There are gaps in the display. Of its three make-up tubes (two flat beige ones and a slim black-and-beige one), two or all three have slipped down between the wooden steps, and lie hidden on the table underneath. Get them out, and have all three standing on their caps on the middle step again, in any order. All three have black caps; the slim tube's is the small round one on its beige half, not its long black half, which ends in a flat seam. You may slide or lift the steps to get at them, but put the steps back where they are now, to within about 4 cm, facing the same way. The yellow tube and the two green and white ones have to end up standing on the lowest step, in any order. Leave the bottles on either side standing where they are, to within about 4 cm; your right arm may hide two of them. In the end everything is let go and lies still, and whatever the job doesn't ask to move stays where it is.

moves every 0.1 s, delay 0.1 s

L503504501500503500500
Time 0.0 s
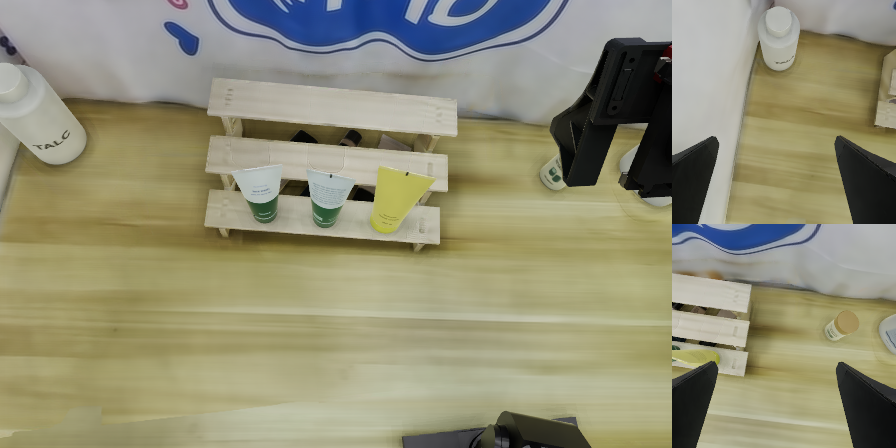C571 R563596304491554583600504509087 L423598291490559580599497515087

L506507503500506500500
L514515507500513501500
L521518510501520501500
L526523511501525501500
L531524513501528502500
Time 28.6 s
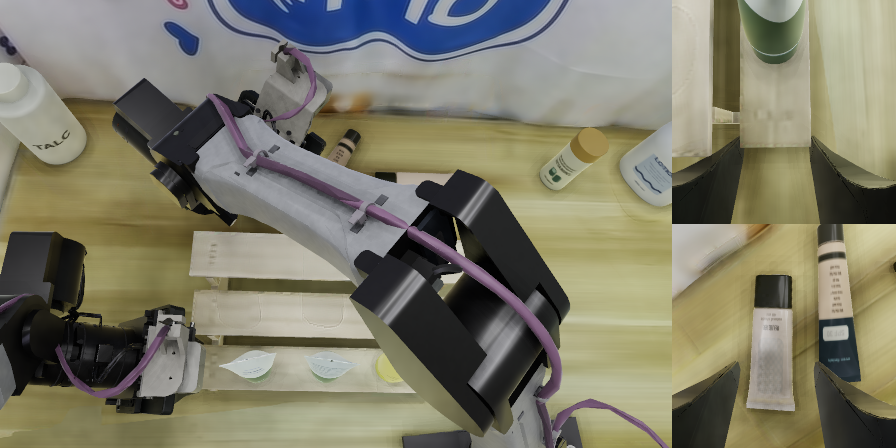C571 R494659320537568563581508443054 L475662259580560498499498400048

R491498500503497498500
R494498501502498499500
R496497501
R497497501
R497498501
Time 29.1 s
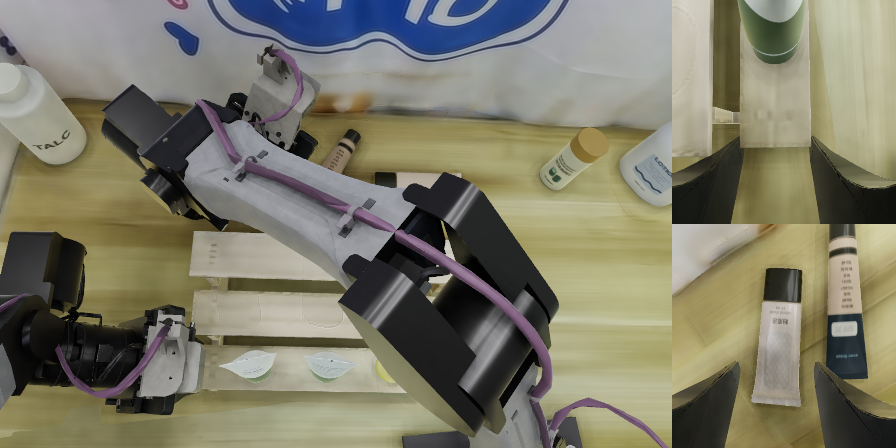C571 R493659320537567564583507444054 L475662259580560498499498400048

R497498501
R497498500
R498499500
hold
hold
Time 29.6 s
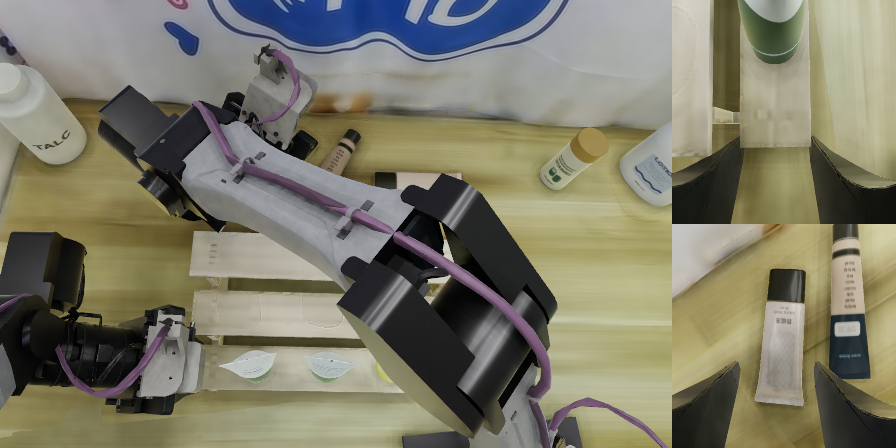C571 R492658321537567565583508445054 L475662259580560498499498400048

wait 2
R501507501
R502514502
R505520501
R510524499498501497500
R513524498497501496500
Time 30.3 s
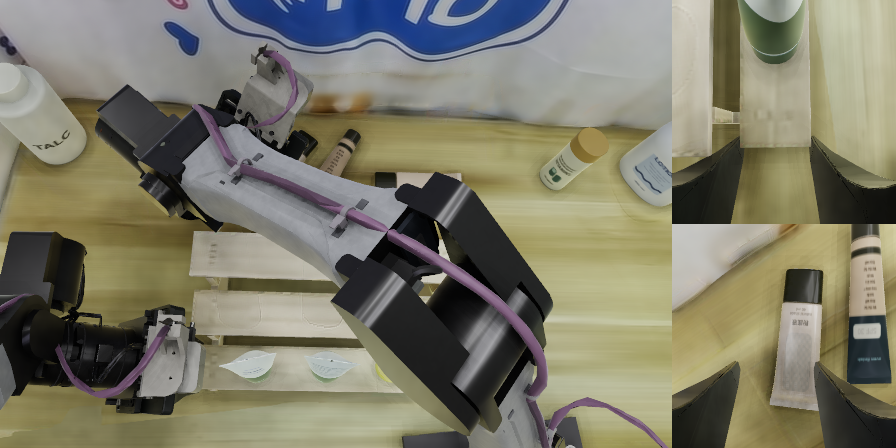C571 R490661323534566567583513446054 L475662259580560498499498400048

R514521498497501496500
R513518498497501496500
R513515497497501497500
R513516498497501497500
R514517499497501497500
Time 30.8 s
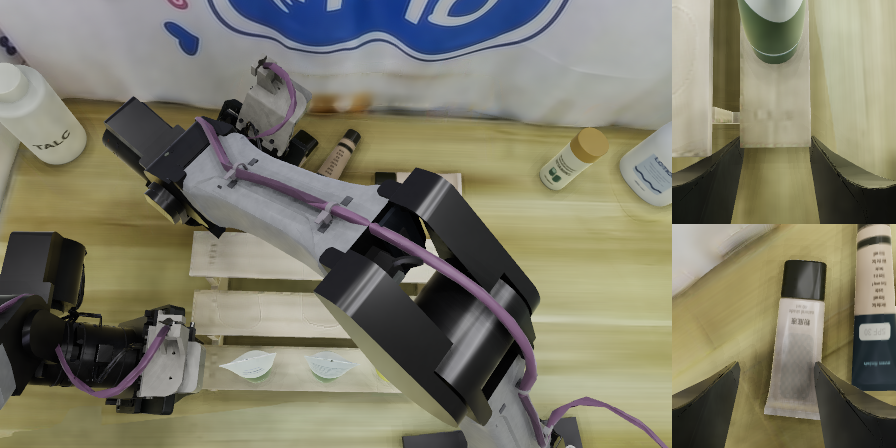C571 R490664323534565568583512446054 L475662259580560498499498400048

R514519499497501497500
R514519497496501497500
R515518496495502497500
R515518495494502497500
R515518495495502497500
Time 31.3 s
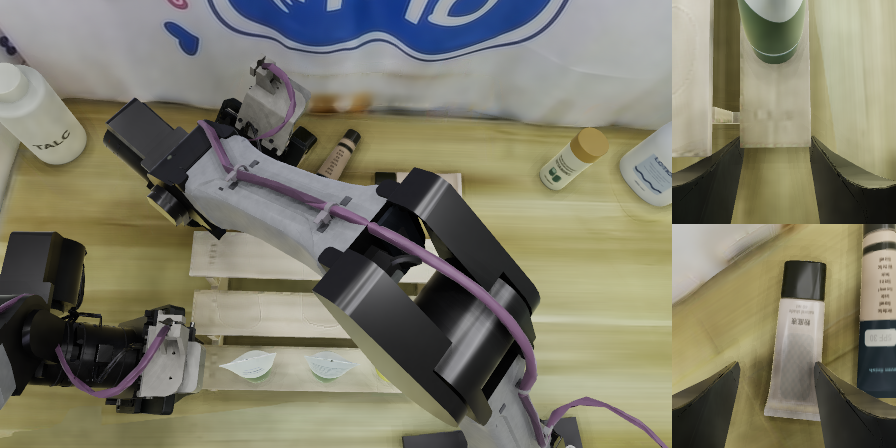C571 R489665324534564569584513447054 L475662259580560498499498400048

R514518495495502497500
R515518495494502497500
R513517495495501498500
R512516495495501498500
R509515494495501499500
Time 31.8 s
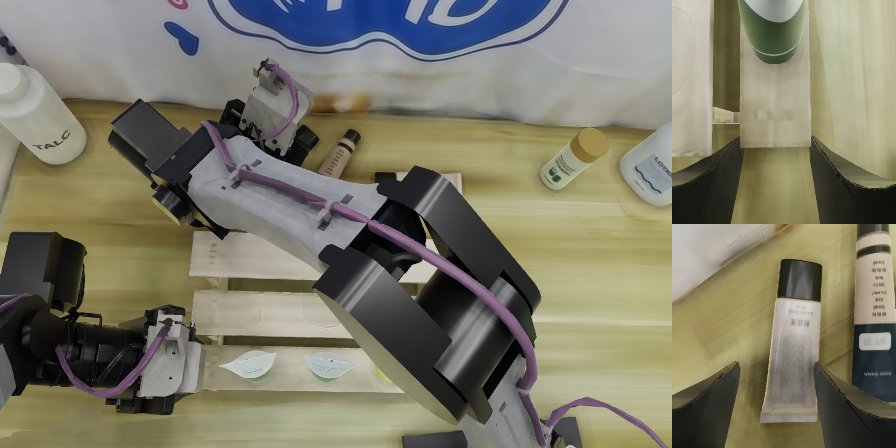C571 R492666324536563568584510446054 L475662259580560498499498400048

R505512496495501500500
R500504497
R500504497
R500504497
R500504497498500501473
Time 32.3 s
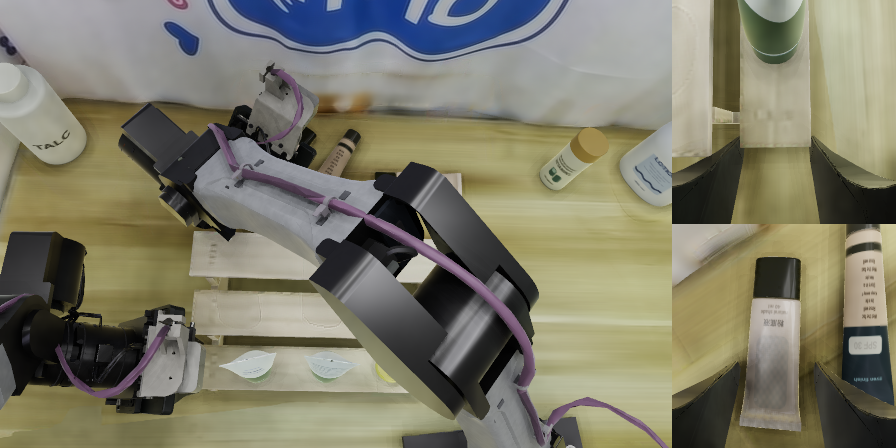C571 R493668323537564567584508446054 L475662259580560498499498400048

R500504497498500501473
R498503498498500502484
R497503498499500503490
R497503498499500503491
R497503498499500503491
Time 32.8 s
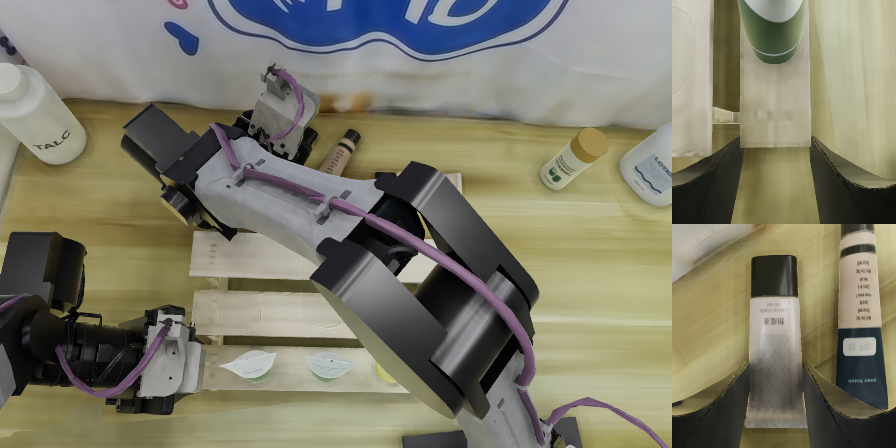C571 R494668323538565566584507446037 L475662259580560498499498400048

R497503498
R497503498
R497503498
R497503499
R497503498
R497503499
R497503498
R497503498
R497503499
R497498498
R497492498499500503490
R497479495496500506490
R497466492494500509490
R495450488490500515490
R489435489491500522490
R484422492493500527490
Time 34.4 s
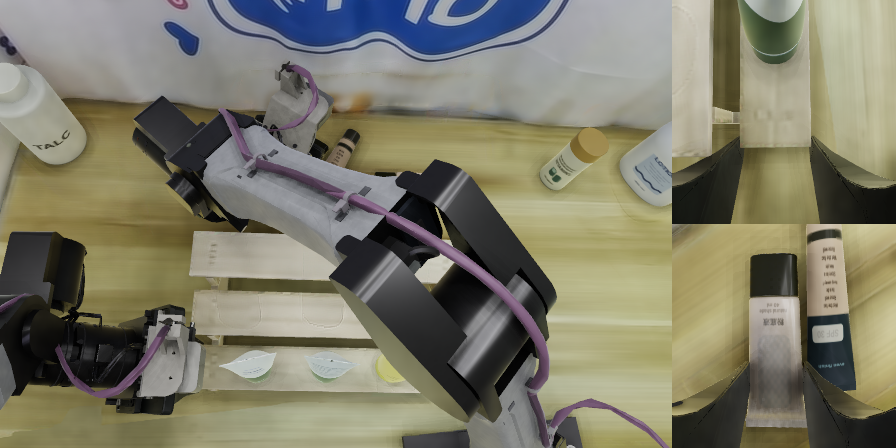C571 R498665316537577552582499443037 L475662259580560498499498400048

R482430500499500523490
R484431497498499522490
R487434490495499522490
R489427485493499524490
R484421479495499528490
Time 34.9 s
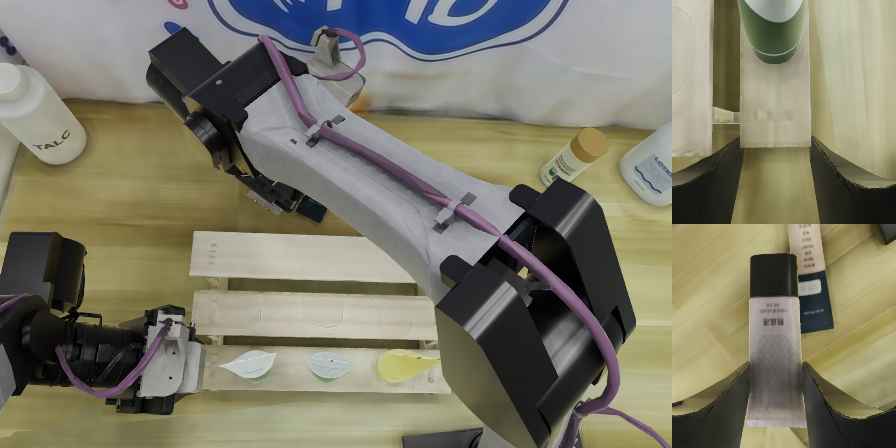C571 R497649310520591536579507439036 L475662259580560498499498400048

R480422471495499529490
R479432464496499527490
R479441464497500525490
R481447464497500523490
R483451461496500521490
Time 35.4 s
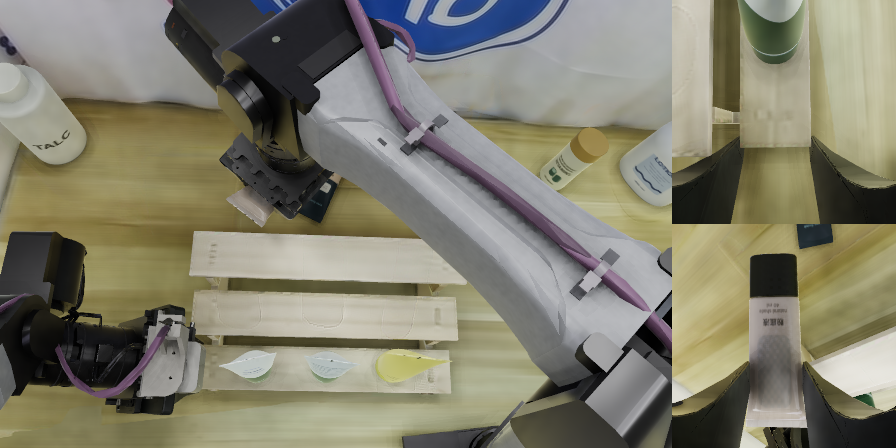C571 R492632298495597524574520435036 L475662259580560498499498400048

R484454456496500520490
R485458455495500519490
R488461457492500518490
R490463459488499518490
R493471467484497515490
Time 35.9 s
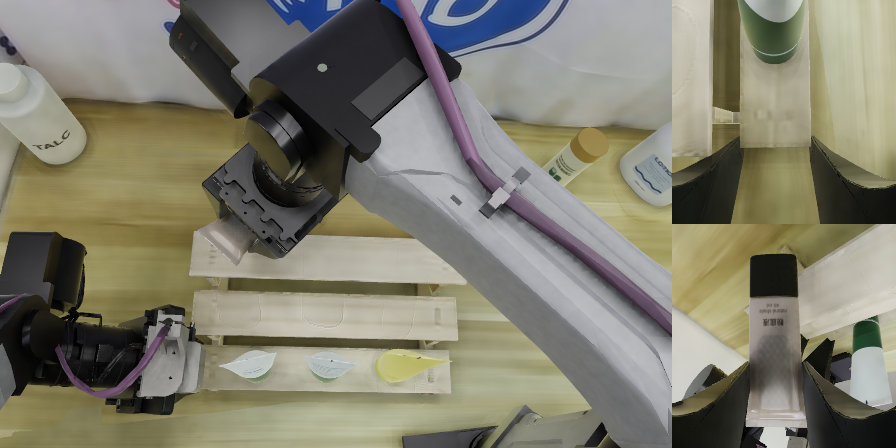C571 R487623284477597511568524431036 L475662259580560498499498400048

R496477474482495513490
R498481482481494512490
R496484488481493512490
R495484490482491512490
R494482490482490513490
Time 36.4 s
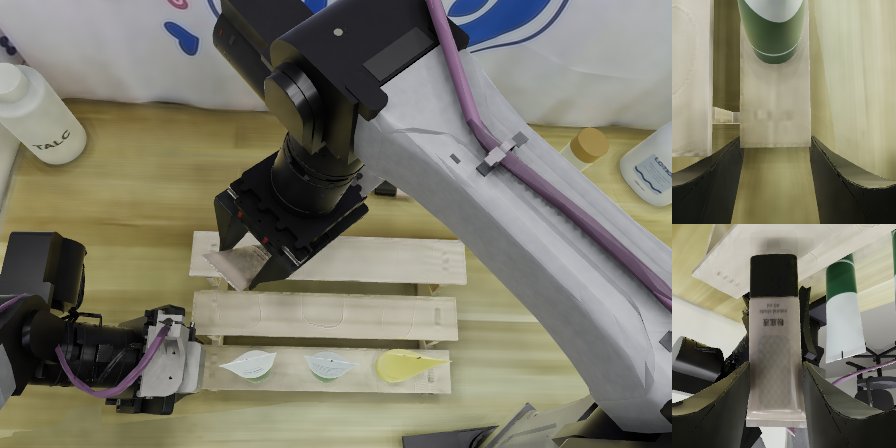C571 R489623277471593478568504426036 L475662259580560498499498400048

R494486491484491514490
R493491493486491515490
R494497494490493514490
R495503494494494512490
R498507494496495509490
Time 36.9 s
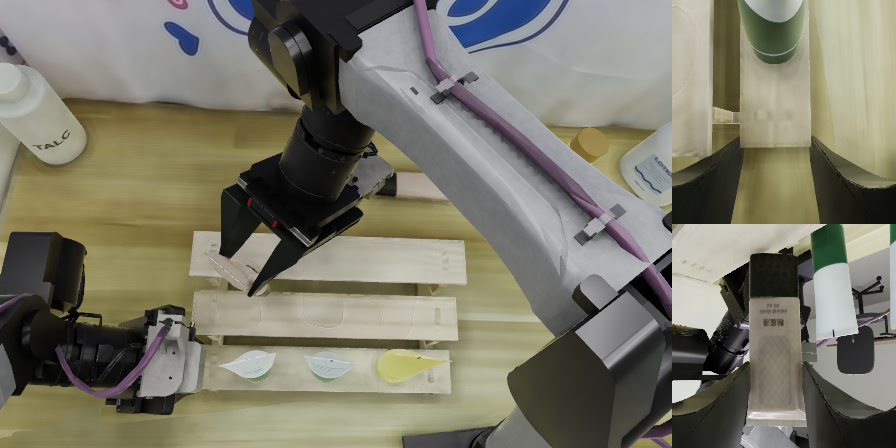C571 R488623274461580455571496430036 L475662259580560498499498400048

R499510496498496506490
R500511499500496504490
R501503499501497504490
R499497498502497505490
R498497498502497506490
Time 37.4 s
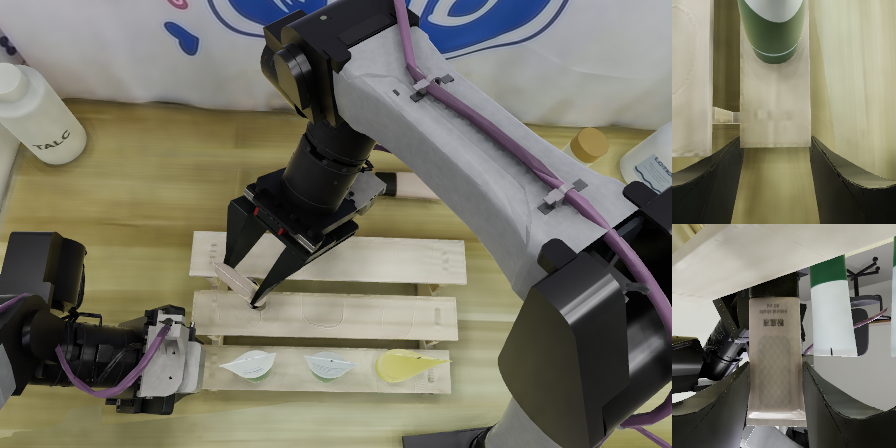C571 R488628274460577450573494431036 L475662259580560498499498400048

R498499498502498506490
R498500498501498506490
R498497498501498505490
R498494498502498505490
R497492498503498504490
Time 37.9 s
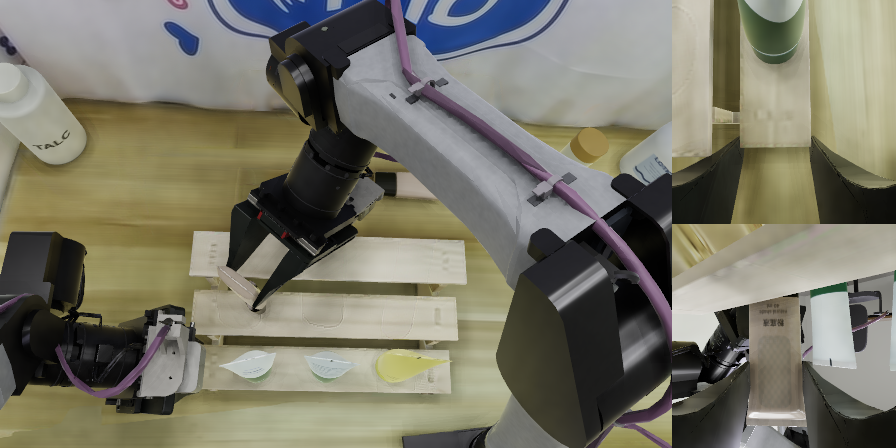C571 R488631274458575449573494432036 L475662259580560498499498400048

R498491498503498504490
R498491499503498504490
R497491499503498504490
R498491499503499504490
R498492500503499503490
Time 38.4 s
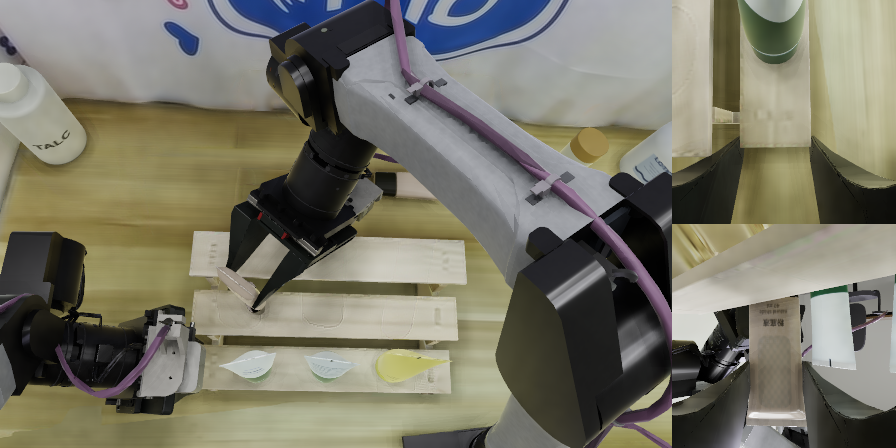C571 R488631273458575449573495432036 L475662259580560498499498400048

R498492499503499502490
R499493500503499502490
R499493501503500502490
R499494501503500502490
R499495501
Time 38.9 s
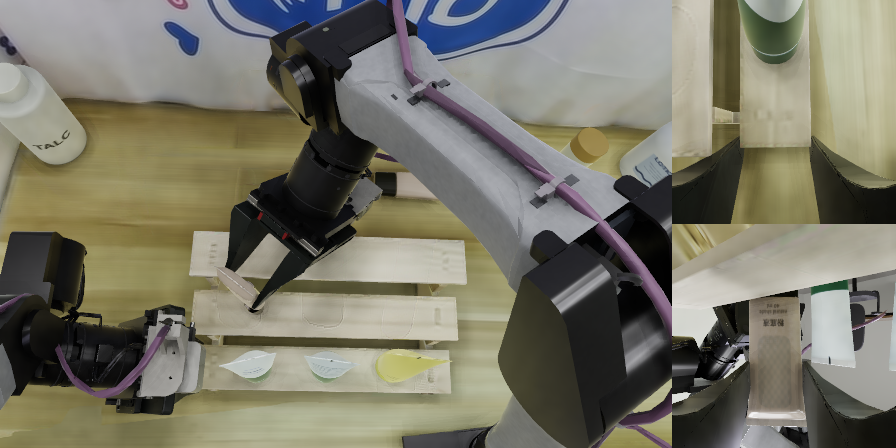C571 R488630273457575449574497433036 L475662259580560498499498400048

R499497501
hold
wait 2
R500502499498500501490
R500504497497499502490
R501507496495499503490
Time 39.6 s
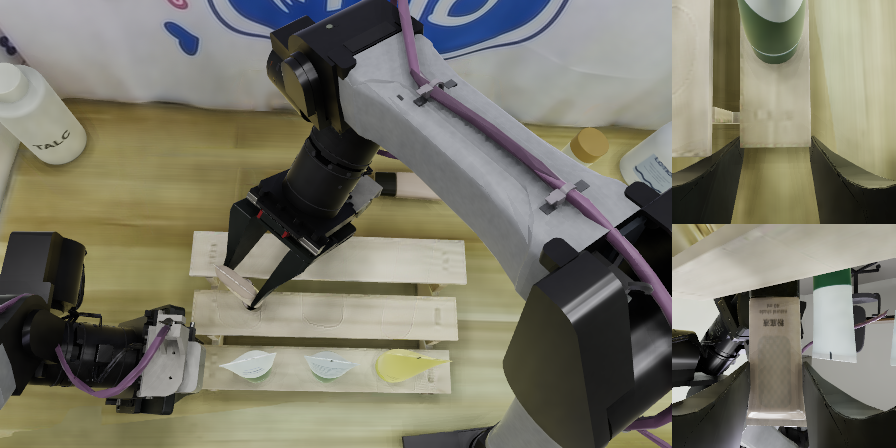C571 R488629274455574450574499433036 L475662259580560498499498400048

R502511495494499502490
R503514493493498502490
R504515493493499500490
R504516495494499499490
R504517496494500498490
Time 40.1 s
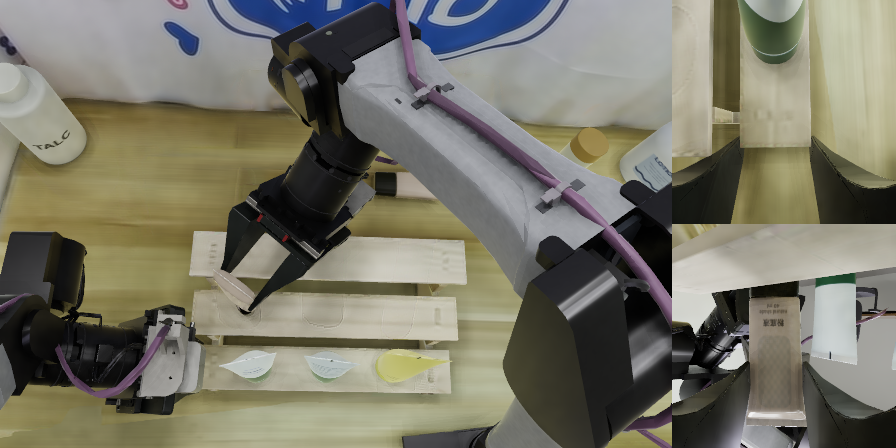C571 R487629272453571448575503434036 L475662259580560498499498400048

R504516497494500497490
R504515497494501497490
R504514497494501497490
R504514497494501496490
R505513497494501496490
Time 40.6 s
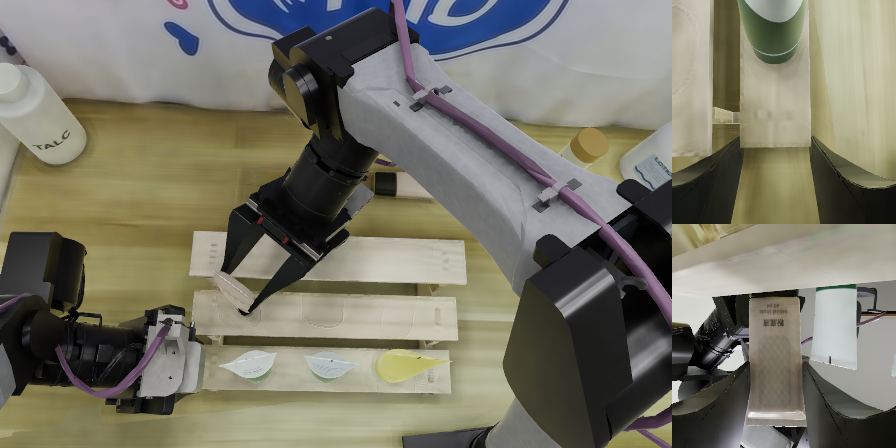C571 R487630272452571448576503435036 L475662259580560498499498400048

R505513497494501496490
R503512498495500497490
R502509499496500498490
R501505499
R501503499
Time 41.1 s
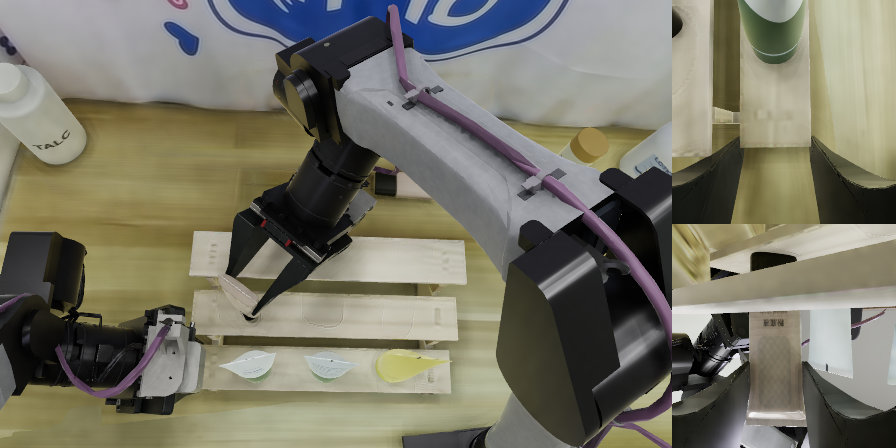C571 R488632272453569446575499434036 L475662259580560498499498400048

R501503499
R501503500
R501503500
R501503500
R501503500
R501503500
R501502500501500498519
R501502500501499498519
R501501500501500499513
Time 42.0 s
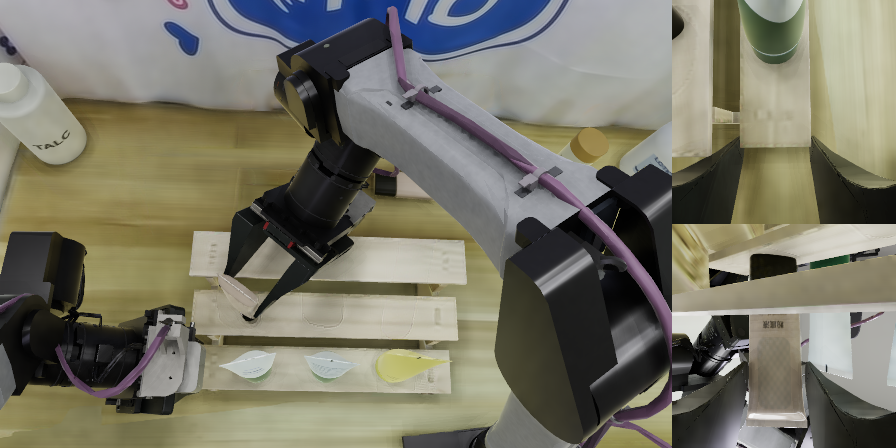C571 R488633272454570445575498434054 L475662259580560498499498400048

R500497500
R500496500
R499495500
R499495500
R499495500
R500495500
R500495500
R499495500
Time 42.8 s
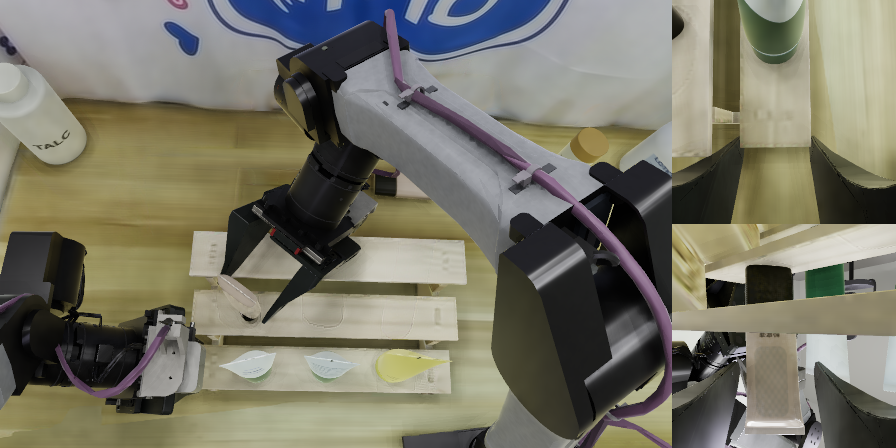C571 R488634272455570445575497434054 L475662259580560498499498400048

R499496499
R499498500
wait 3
R503495504501500499500
R506491508502500498500
R513485519507500495500
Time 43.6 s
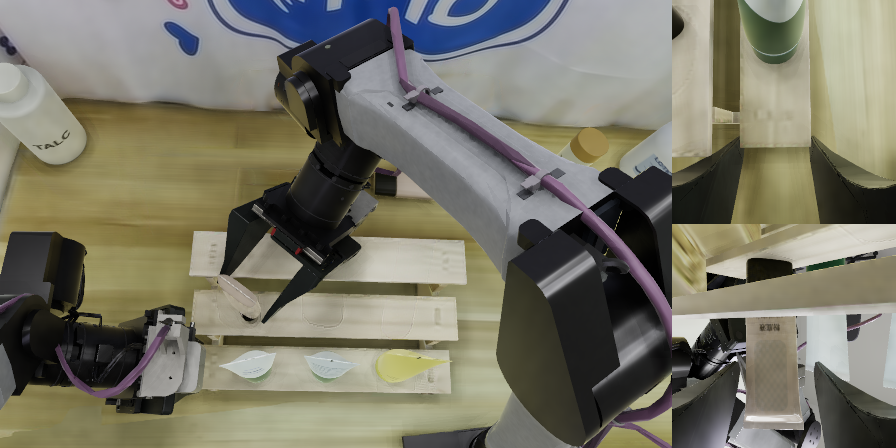C571 R489632272454570445575497434054 L475662259580560498499498400048

R518481530513500493500
R521489538519500491500
R522499539522500490500
R522509539523500488500
R522513540524501487500
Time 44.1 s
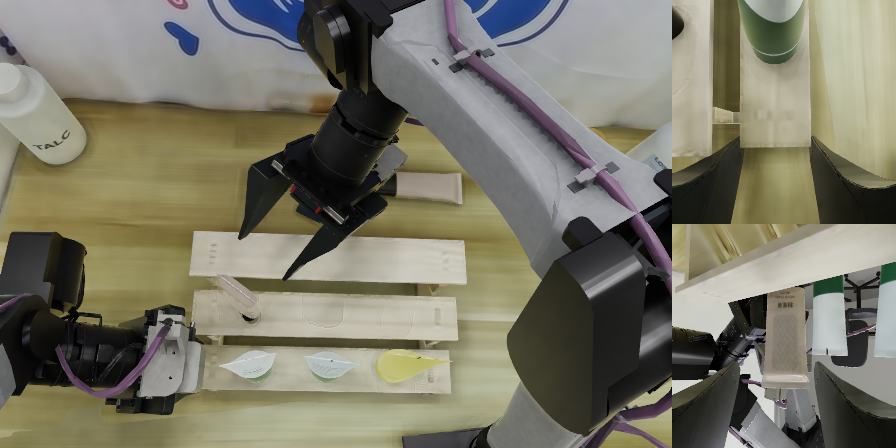C571 R495628284459582460573503431054 L475662259580560498499498400048

R521514542525502487500
R522513542525504486500
R521512539524504485500
R521513535522503483500
R519514527519501480500
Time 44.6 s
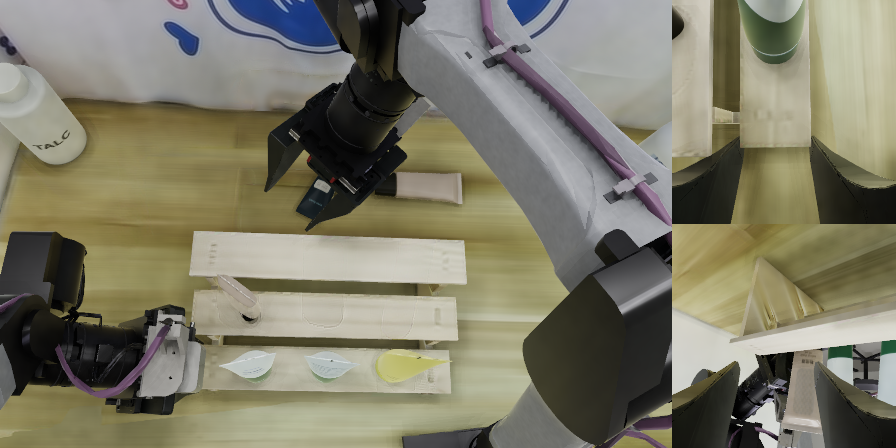C571 R500633299469594490571516432054 L475662259580560498499498400048

R517516521517500477500
R514515516517498476500
R511514515517497475500
R512514515516498474495
R513514516516498473495
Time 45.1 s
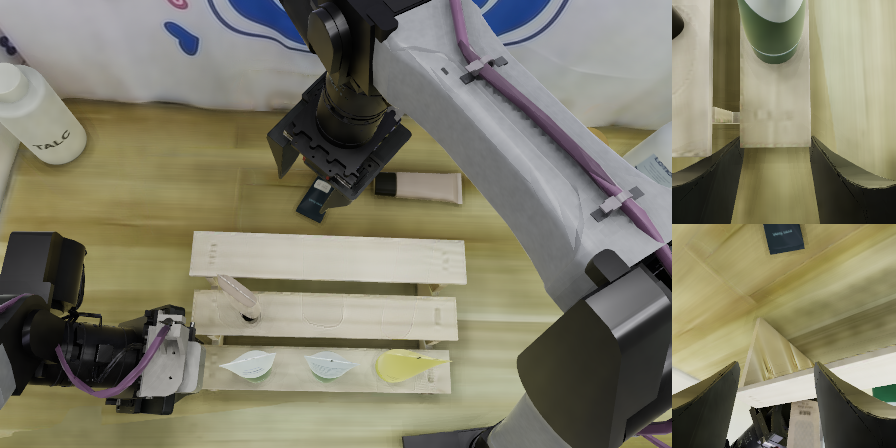C571 R503638303493599507577510437053 L475662259580560498499498400048

R512515519517498473500
R511516521517498473500
R511520523518498473500
R511523525518499473500
R512527526519500473500
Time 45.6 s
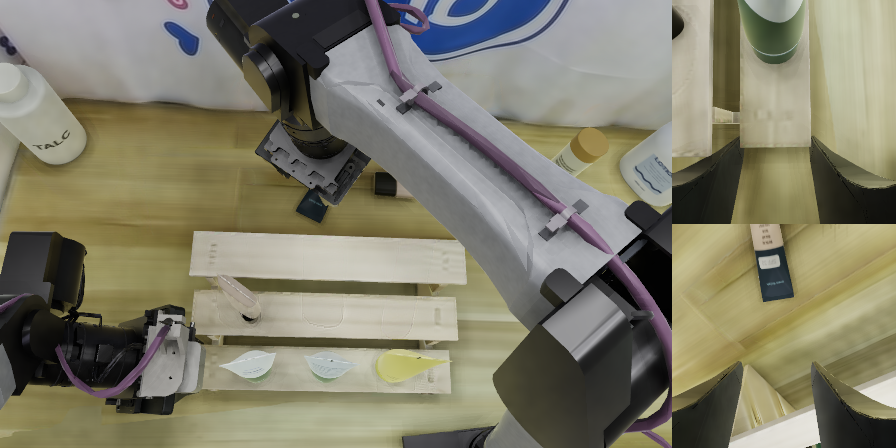C571 R504642308517594528581503442050 L475662259580560498499498400048

R515532524518500473500
R515533523518500473500
R515529521517500475500
R514523518515500478500
R514519516513501480500
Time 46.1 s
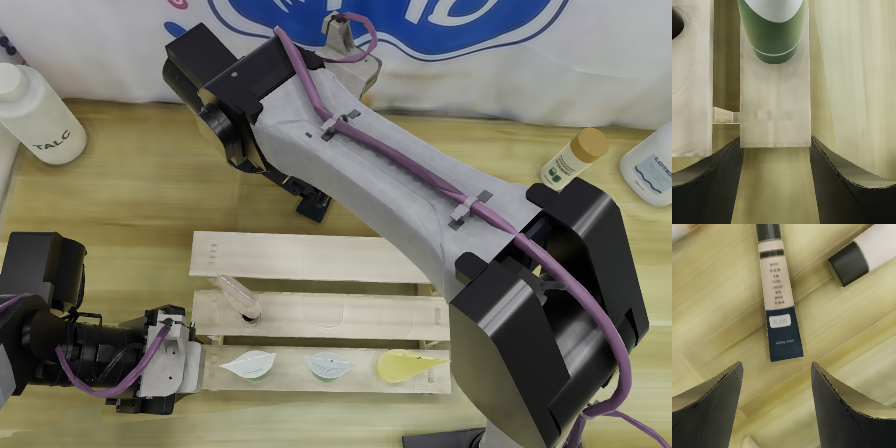C571 R506652315537581547582496442050 L475662259580560498499498400048

R512516514511501482500
R510516512510500484500
R508515510509499485500
R508514509507499486500
R508514508507500486500
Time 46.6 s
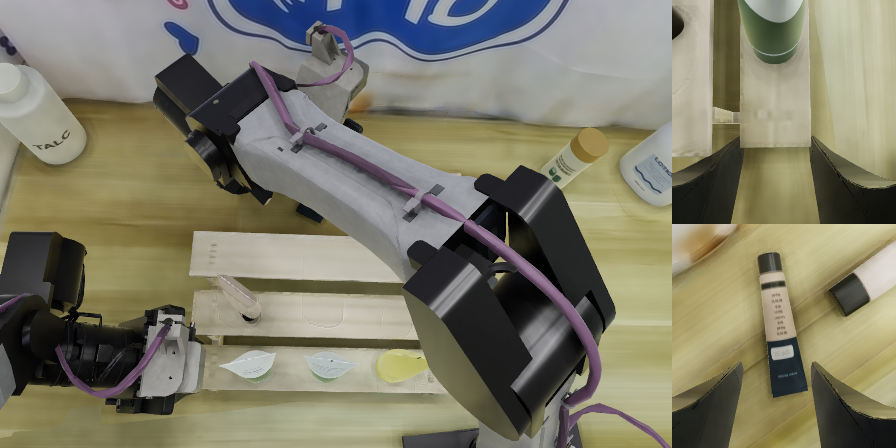C571 R507655319545571555581494441050 L475662259580560498499498400048

R508515508507500487500
R507514507506499488500
R506512505504499489500
R506509503503499490500
R505508502502499491500
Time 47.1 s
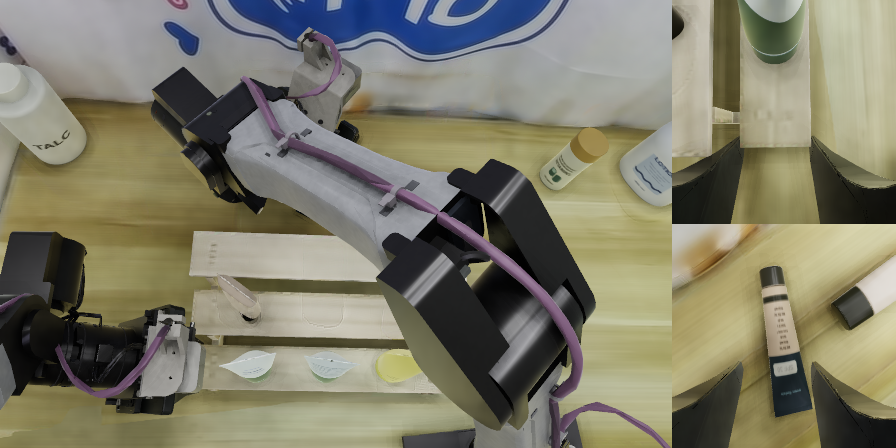C571 R508657321549565558580492441050 L475662259580560498499498400048

R504508502502499492500
R504508501502499492500
R504507501501500494500
R503504501501500496500
R502501501
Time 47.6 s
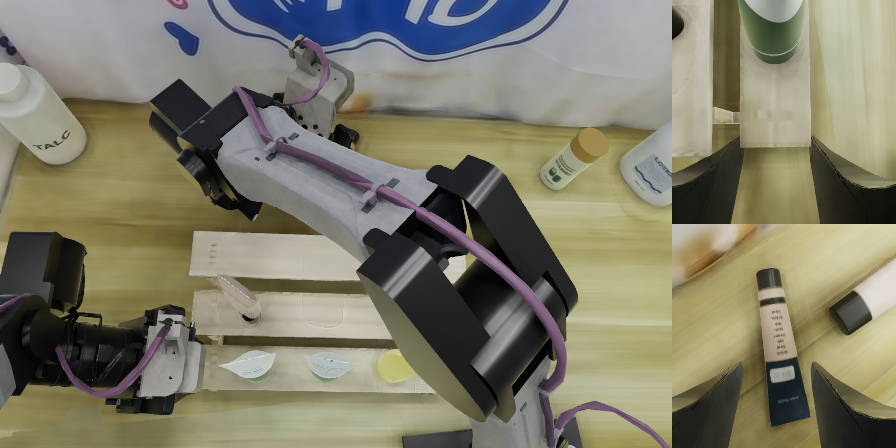C571 R509659321552562559580488441050 L475662259580560498499498400048

hold
hold
hold
hold
R501505500500497502500
R503509501500494504500
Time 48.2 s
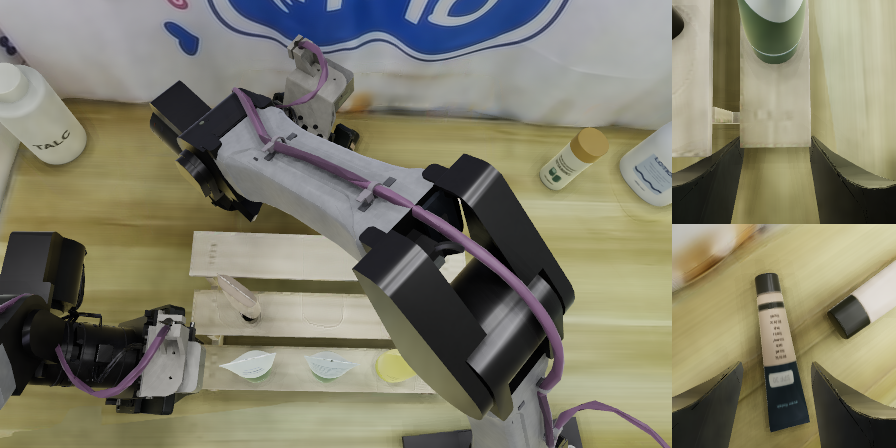C571 R509659322553560560580489441050 L475662259580560498499498400048

R507511500499492505500
R507504500498491505500
R506497502498492506500
R505495504498494504500
R504497503498496503500
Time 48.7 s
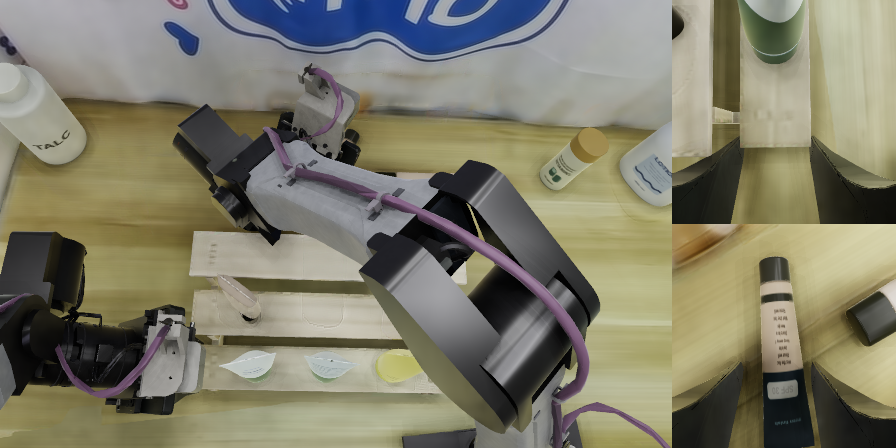C571 R510667322544562565585494448050 L475662259580560498499498400048

R503499503498497502500
R504501502498498503500
R504504502497499503500
R505506501496499502500
R505506501496499502500
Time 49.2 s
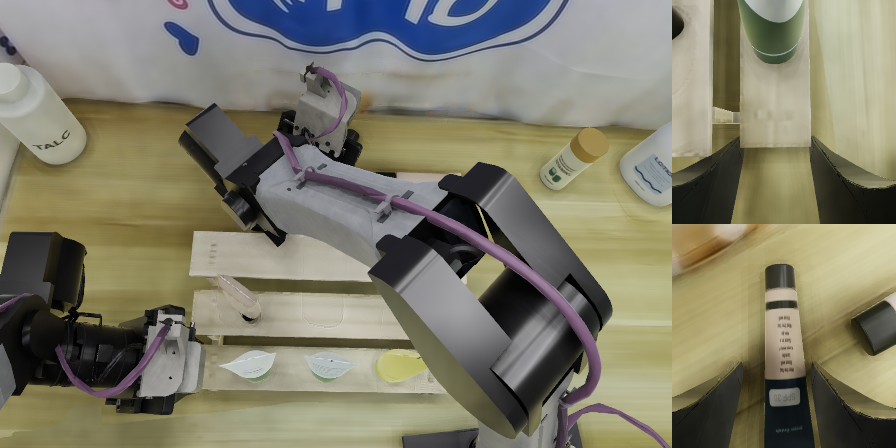C571 R510668323542561567586495450049 L475662259580560498499498400048

R505506500496499502500
R505506499495499502500
R505506498495499501500
R505506498495499501500
R505506498495500502500
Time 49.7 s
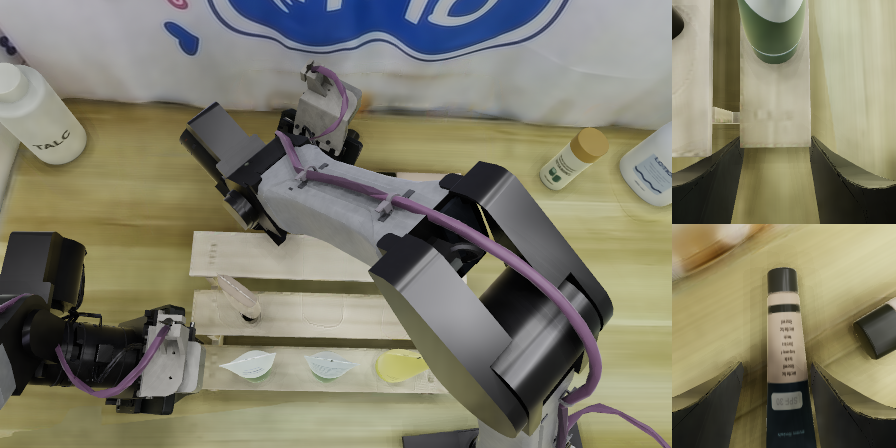C571 R510668324542561567587495450049 L475662259580560498499498400048

R505506498495500502500
R504506497496500501500
R504506497496499500500
R504505497497499500500
R504505497497499500500
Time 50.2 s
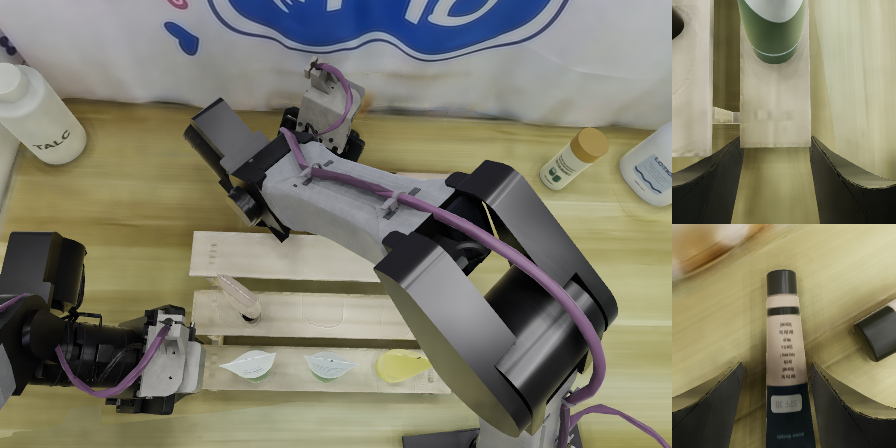C571 R511668324541562567587496450049 L475662259580560498499498400048

R504505497496500500500
R504505497496500500500
R504505497496500500500
R503504497496500500461
R504504497496500500461
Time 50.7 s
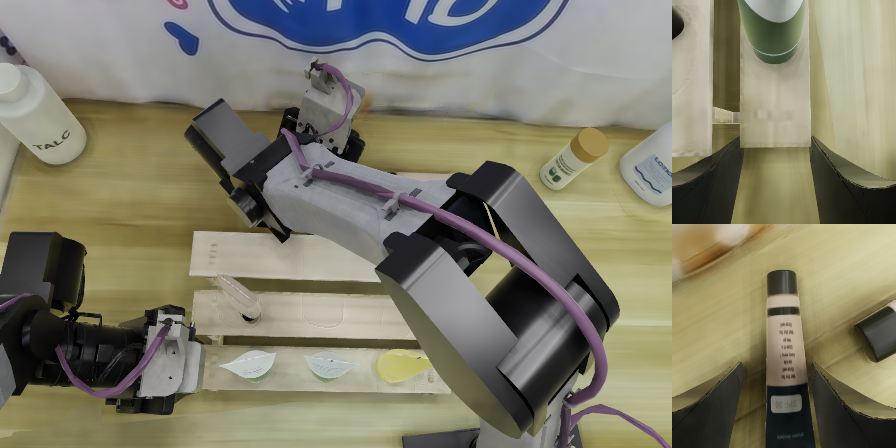C571 R511668324541562567587497450033 L475662259580560498499498400048

R502503497497500500478
R502503497497499500481
R502503497497499500481
R503503497497499499481
R503503497497499499490
R503503497497499499490
R503503497497500499490
R503503497497499499490
R502498497
R502493496497500500490
R501478495496500504490
R499463494496500508490
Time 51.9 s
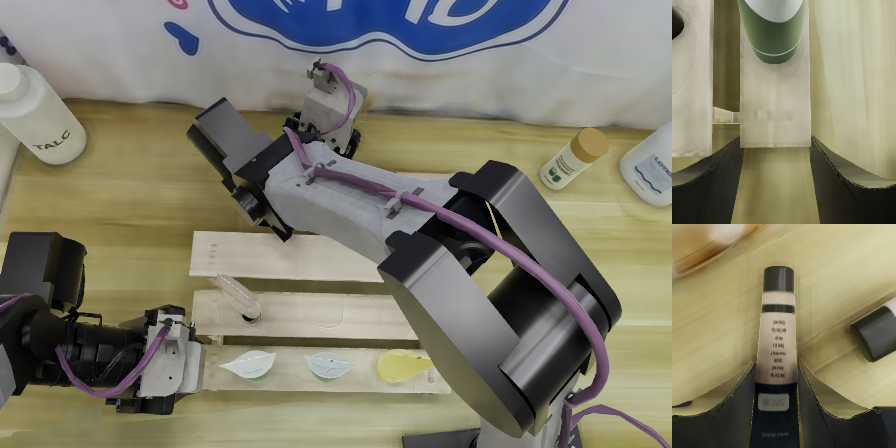C571 R513668322543564564586493450030 L475662259580560498499498400048

R493446495498501518490
R485430498501501525490
R482419499503502530490
R480419498503503532490
R478426492502503532490
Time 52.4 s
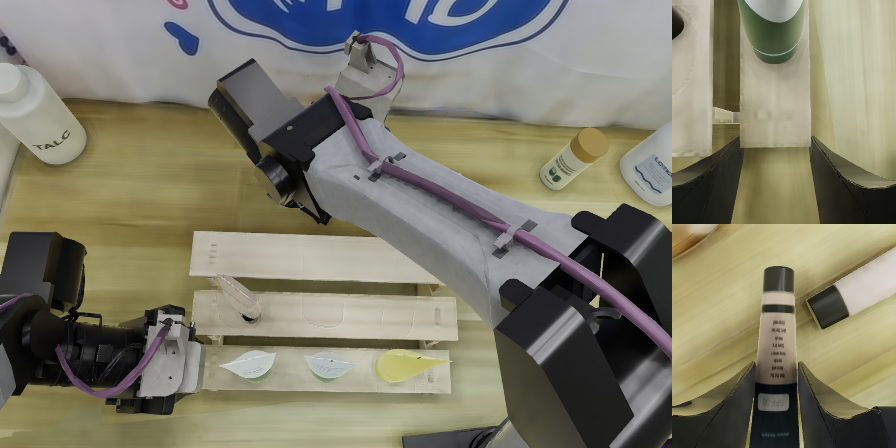C571 R514650316529578555586504448030 L475662259580560498499498400048

R476431486501503532490
R471438477502503533490
R467441471503503534490
R464444465503503534490
R463449458502503532490
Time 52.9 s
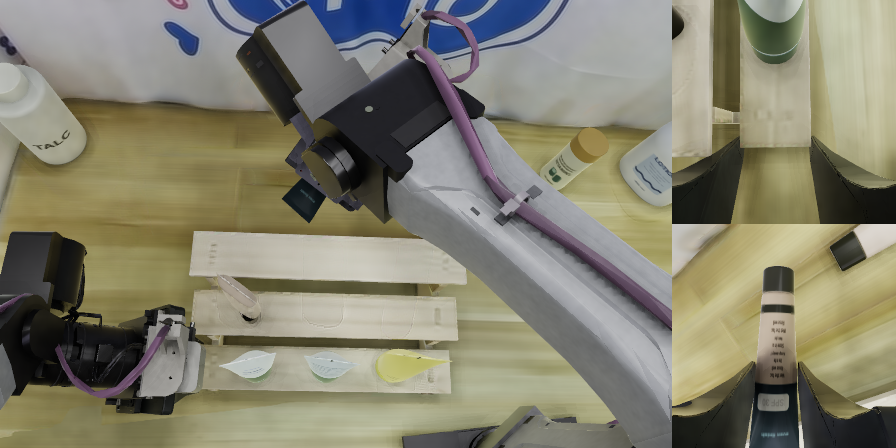C571 R507632307502584554577533445030 L475662259580560498499498400048

R464455453500502531490
R468460452498503530490
R476465458494503526490
R482470463491502523490
R492479471486499517490
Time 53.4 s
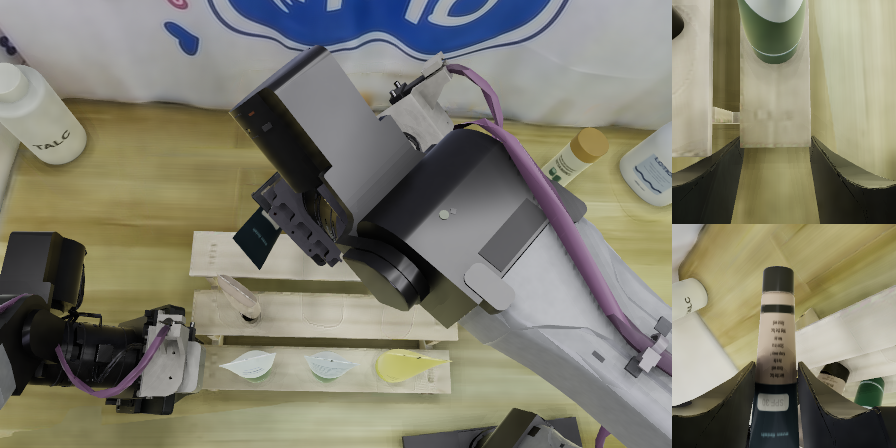C571 R496620291477583550562552442030 L475662259580560498499498400048

R498485475482496513490
R502488479479493511490
R502484485480492511490
R499483487480490511490
R499484486481488510490
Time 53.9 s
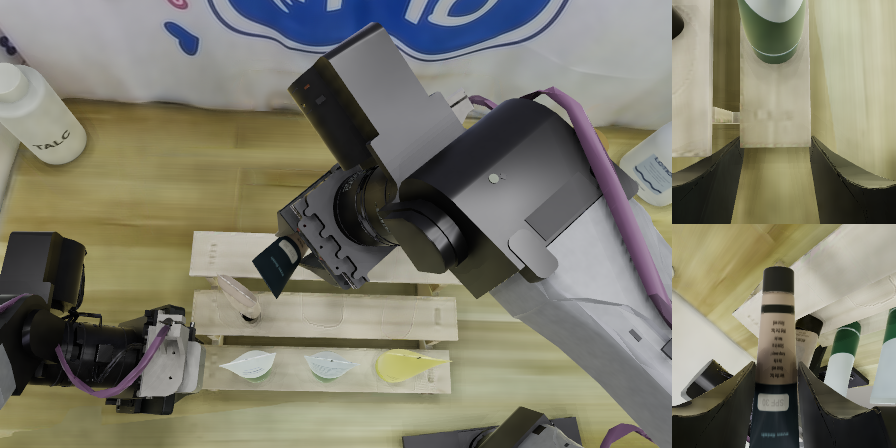C571 R502622282471594521560535428030 L475662259580560498499498400048

R499484486481488511490
R499484487481487511490
R499484488482488511490
R500485489483488512490
R501485490483488512490
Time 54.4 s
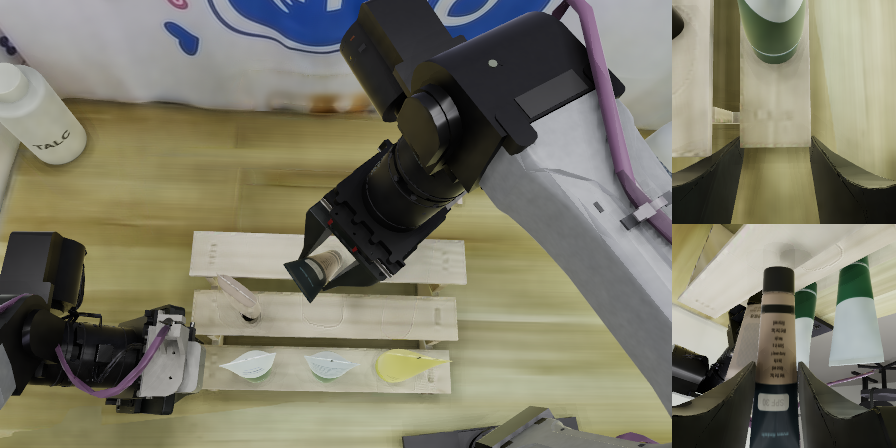C571 R506623276468593485566511426030 L475662259580560498499498400048

R502486491483488512490
R500492493485489512490
R499498495486491513490
R497503497491493513490
R496506497493495512490
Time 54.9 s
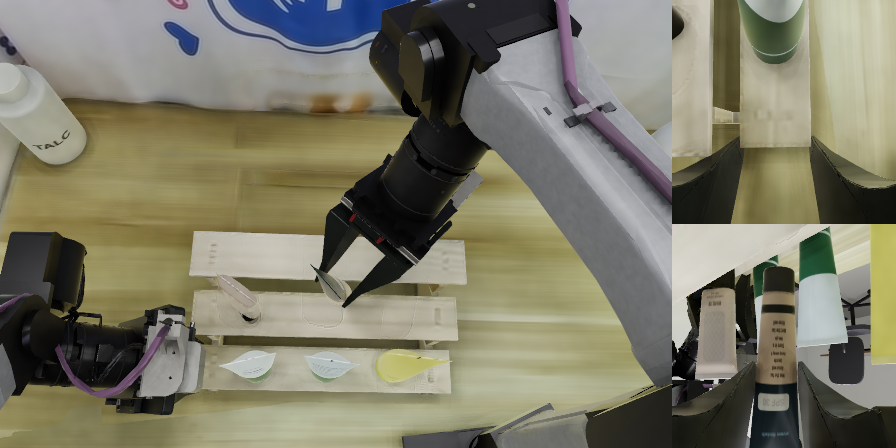C571 R510625273463583458573497431030 L475662259580560498499498400048

R495507497495497510490
R495506499497498509490
R495504500498499508490
R495500500498500507490
R494500501499500506490
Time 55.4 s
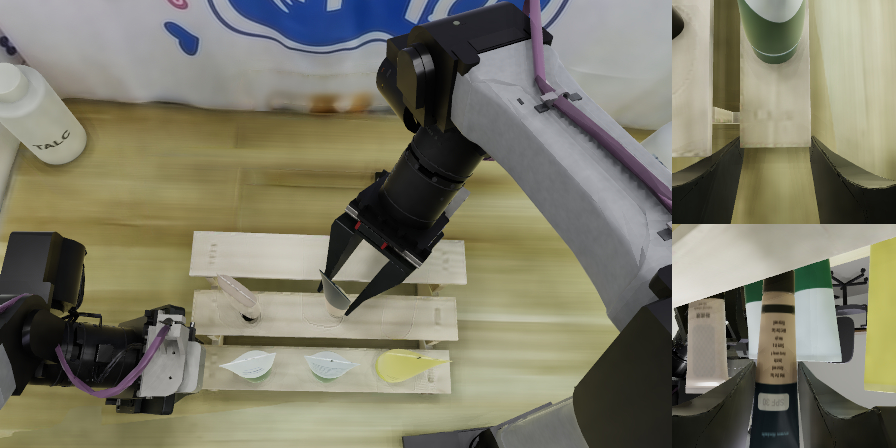C571 R510629271460578452575498433030 L475662259580560498499498400048

R494501501499500506490
R495503501499500506490
R495503501498501505490
R495499502499501505490
R495496502500501504490
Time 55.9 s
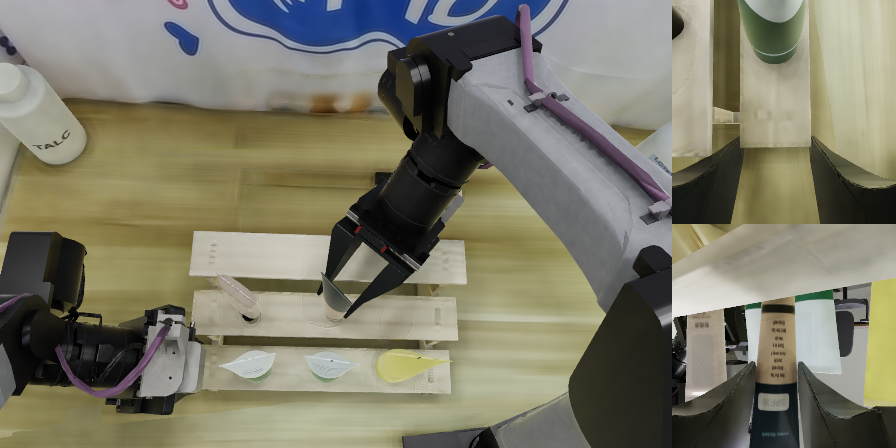C571 R510632271458576450575498434030 L475662259580560498499498400048

R495495502500500504490
R495495502500500504490
R495495502500500504490
R495494502501501504490
R495495502501501503490
